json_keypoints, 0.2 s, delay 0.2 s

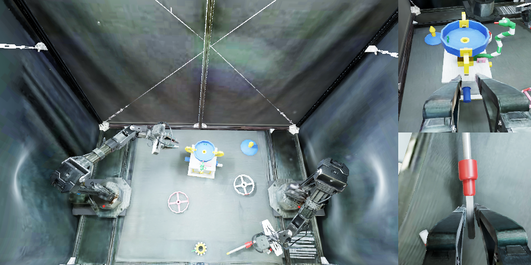R -207 -278 36, -15 48 -87, 94 34 2, 9. L 210 122 248, -13 -92 -38, -99 13 2, 17. Camera -230 48 1236, 46 -3 -89, 0 -100 3
{"right": {"points": [-189.0, -335.2, 140.0, -221.1, -282.8, 35.9, -193.7, -273.0, 36.5]}, "left": {"points": [225.2, 231.9, 294.3, 191.9, 124.3, 248.9, 228.5, 119.6, 248.1]}}

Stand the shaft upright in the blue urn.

{"right": {"points": [-192.9, -294.1, 197.5, -217.8, -232.2, 97.3, -200.2, -223.3, 100.4]}, "left": {"points": [225.4, 231.8, 294.2, 192.3, 124.2, 248.8, 228.3, 119.6, 248.0]}}
